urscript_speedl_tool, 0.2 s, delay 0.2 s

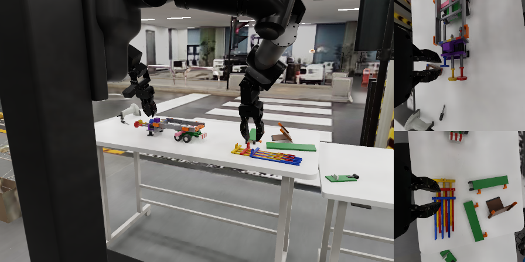R 226 334 1091, 14 96 24, 88 -1 -48, 31. L -242 317 1463, 16 94 30, -88 0 48, 20. Camera 412, 0 27 96, 100 0 0

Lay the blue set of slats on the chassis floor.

speedl(in_tool([-0.009, 0.012, 0.023, 0.00, 0.00, 0.00]), a=5) # right
rq_move(174) # right
speedl(in_tool([0.000, 0.000, 0.000, 0.00, 0.00, 0.00]), a=5) # left
rq_move(206) # left
